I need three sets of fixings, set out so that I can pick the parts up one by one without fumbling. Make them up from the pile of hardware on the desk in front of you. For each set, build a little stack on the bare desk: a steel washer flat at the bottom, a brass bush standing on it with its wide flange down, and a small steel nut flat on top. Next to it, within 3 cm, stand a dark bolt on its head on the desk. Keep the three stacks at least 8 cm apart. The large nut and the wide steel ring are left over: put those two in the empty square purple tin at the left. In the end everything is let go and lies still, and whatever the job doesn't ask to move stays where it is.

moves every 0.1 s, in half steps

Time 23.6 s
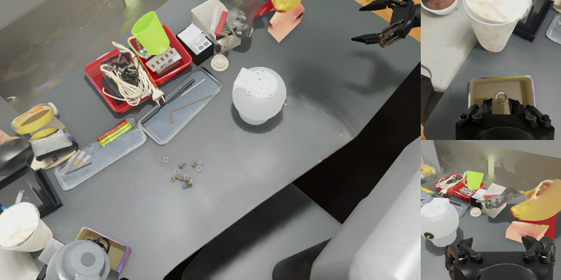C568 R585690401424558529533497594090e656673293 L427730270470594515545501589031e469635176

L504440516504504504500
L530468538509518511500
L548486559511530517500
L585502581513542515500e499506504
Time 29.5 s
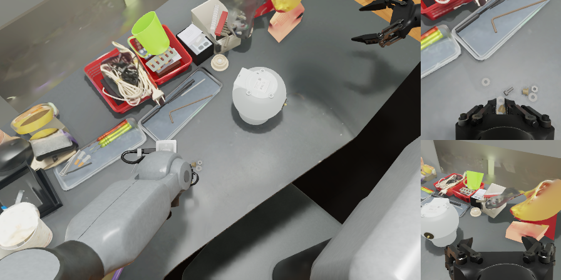C568 R585690401424558529533497594090e656673293 L476743326498594535600500505016e447613242

L503504494499500499492
L503504494499500499495
L503504494499500499495
L503504494499500499495
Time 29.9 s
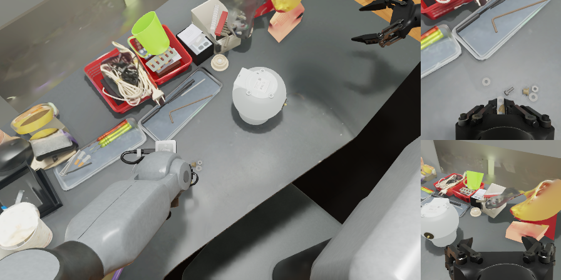C568 R585690401424558529533497594090e656673293 L476743325498594535600500505015e447613242

L503504494499500499504
L503504494
L503496494
L503486494
L497468500500506500500
L490450510501512501500
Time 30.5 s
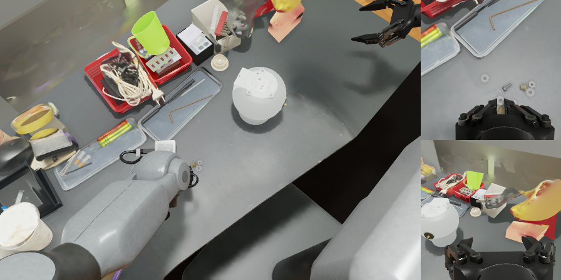C568 R585690401424558529533497594090e656673293 L477741323500594533600499503015e447611241

L472460517504532501500e499440513
L459476519503552500500e503438525
L435490517501562504500
L431492522501566504500
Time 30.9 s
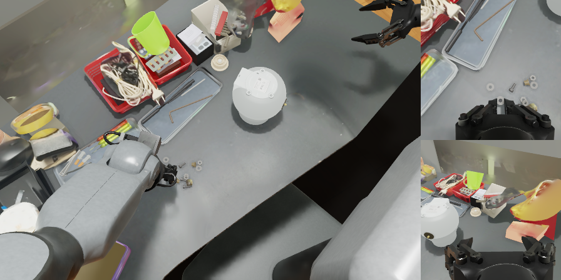C568 R585690401424558529533497594090e656673293 L471736326514594531593498463015e447601246

L435504520501562504500
L438514523503556503500
L456526516501536501500e509526528
L470534510500518503500e504536516
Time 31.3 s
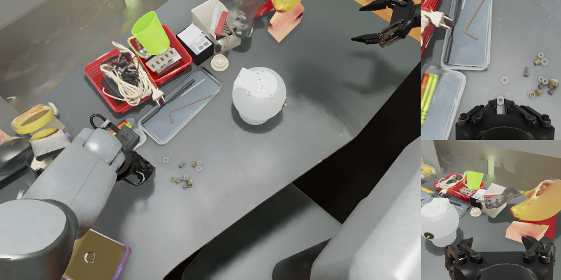C568 R585690401424558529533497594090e656673293 L461741328522594525575499434015e450601254

L493522510503506500500
L499506513
L501500510
L503500506
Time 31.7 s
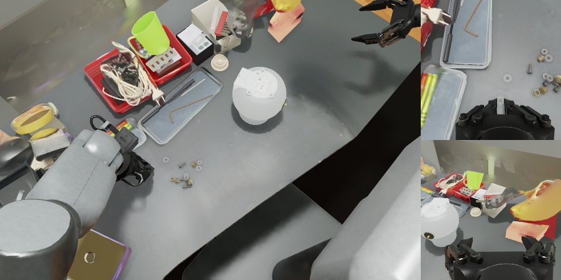C568 R585690401424558529533497594090e656673293 L460743328523594525575500433015e450604254

L503500506
L504500504
L504500504
L504500504
L504500504
L504500504
L504498504500502500514
L504498504500502500507
L501492504
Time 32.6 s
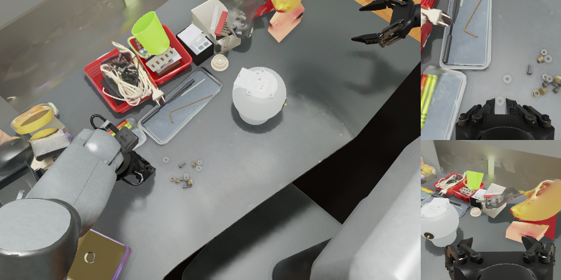C568 R585690401424558529533497594090e656673293 L460743329523594525574499433022e450604254

L501486504
L506468506503504500500
L509454511503508500500
L523470520503522500500
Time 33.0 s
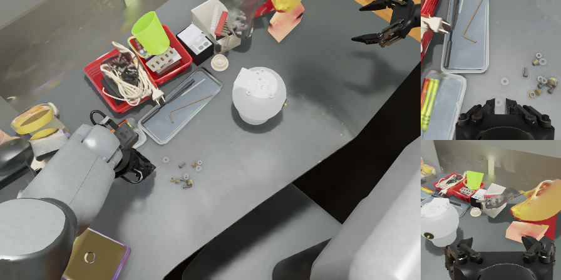C568 R585690401424558529533497594090e656673293 L462738329524594524571500430022e450601254

L538492527503536500500
L540512525500534500500
L530522521500526500500e512530528
L514516514501514501500e503526508
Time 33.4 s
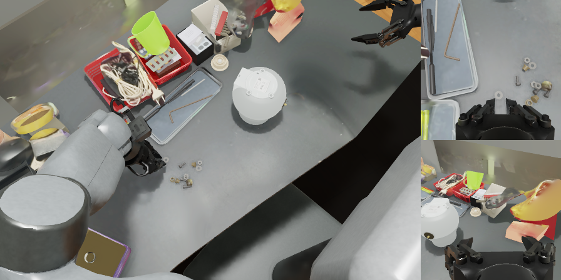C568 R585690401424558529533497594090e656673293 L468740332528594518556499417022e452603261

L507504513
L501496513
L501496510
L503494508
L501494510
L503494508
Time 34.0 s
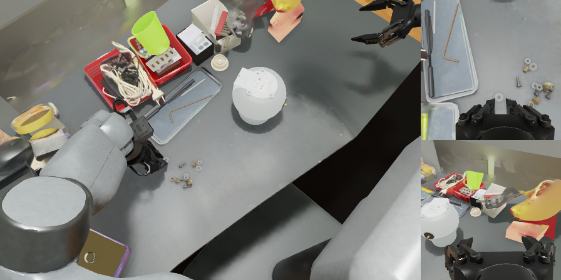C568 R585690401424558529533497594090e656673293 L469742333528594518555500416022e452605261

L501494507
L501496504
L501498504
hold
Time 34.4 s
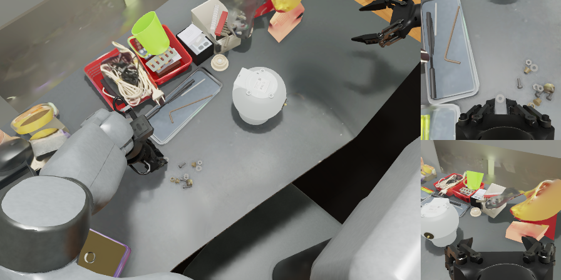C568 R585690401424558529533497594090e656673293 L469741333528594519554500416022e452605261

hold
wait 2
L500504500
L504506501
L504510501
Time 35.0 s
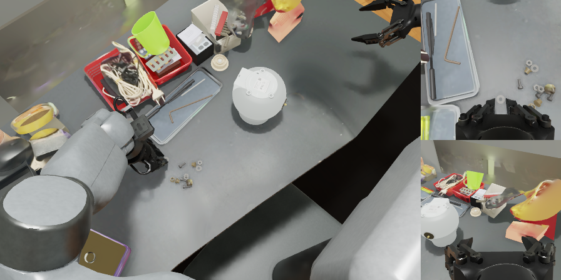C568 R585690401424558529533497594090e656673293 L469741334528594519554500416022e452605261

L504510501
L501508501
L503506500
L500502500e499510493
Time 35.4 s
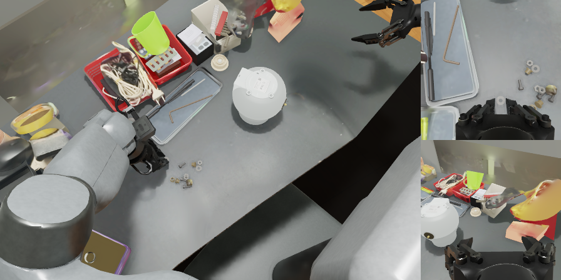C568 R585690401424558529533497594090e656673293 L470743334528594519554501416022e453606262

Le497510492
hold
hold
hold
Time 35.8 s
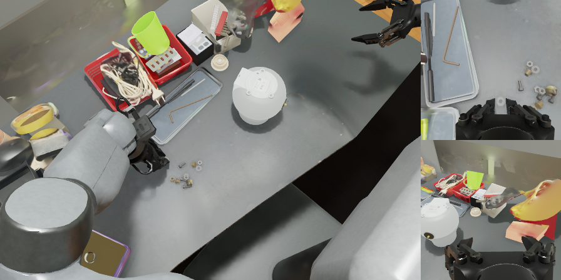C568 R585690401424558529533497594090e656673293 L470743334528594519554500416022e452607261

hold
L499502499500500500487
L499502499500500500487
L501500499499500499492
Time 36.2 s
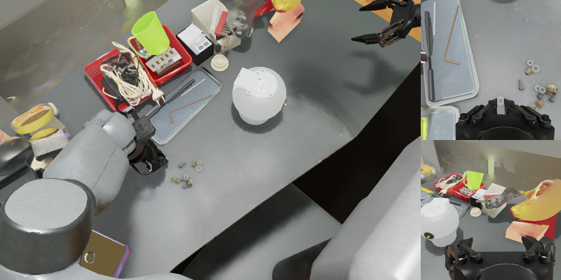C568 R585690401424558529533497594090e656673293 L470743334528594519554501416015e452607261

L501500499499500499495
L501500501500500500495
L501500501500500500495
L503500500500500500504
hold
L503492500
L500486500
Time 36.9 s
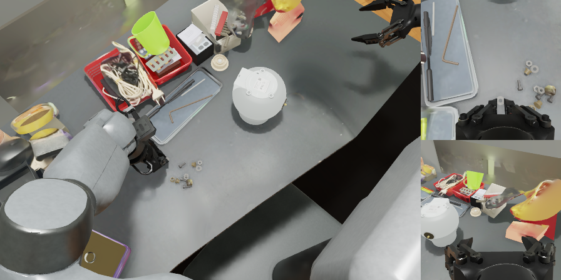C568 R585690401424558529533497594090e656673293 L470742334528594518554500416015e452607261

L509468506500506500500
L516456510500512500500
L557466531503534500500
L592482546503552500500e526512554
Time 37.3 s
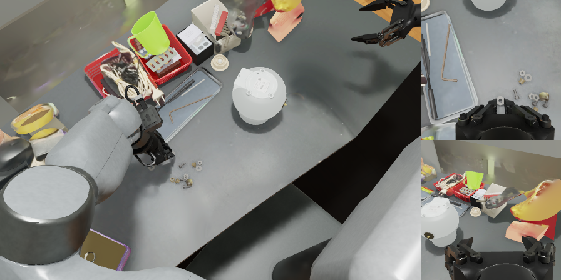C568 R585690401424558529533497594090e656673293 L474737336530594515544500410015e453603263

L611502550500558500500e536538566
L605516553501556499500
L571528536501538499500
L533532521500518500500e521552521
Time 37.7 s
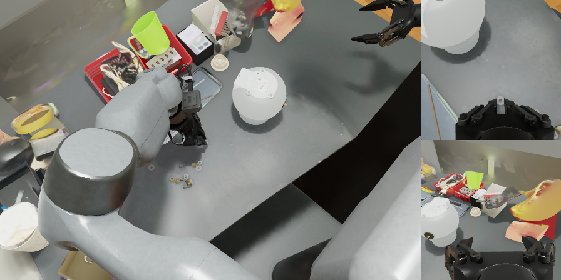C568 R585690401424558529533497594090e656673293 L496740345534594502506500400015e462610277

L500526506499506501500e503548494
L504512507
L496502504
L496500501
